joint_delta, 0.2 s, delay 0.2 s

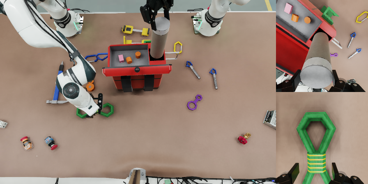R joints 6 41 19 -95 -18 133 -60, 627 -264 52, -1 0 -100, 100 6 -1, 70. L joints -41 8 -19 -74 24 80 81, 401 104 531, 25 23 -94, -68 73 -1, 66. Camera 863 31 1039, -33 -2 -94, -1 100 -2

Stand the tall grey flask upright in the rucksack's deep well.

R500500500500500500500501 L505484502458493532492460
